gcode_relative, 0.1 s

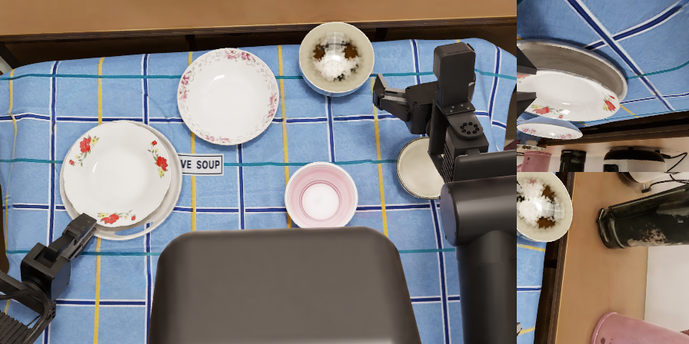R 467 -230 155, 81 13 -57, 16 -99 1, 107. L 241 289 57, 76 -43 -50, 44 -24 87, 17. Camera 102 12 1084, 22 0 -98, -1 -100 0

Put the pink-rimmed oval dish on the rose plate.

T2 G91 G1 X7.2 Y-11.8 Z5.0 A0.3 B0.8 C0.3 S22.1
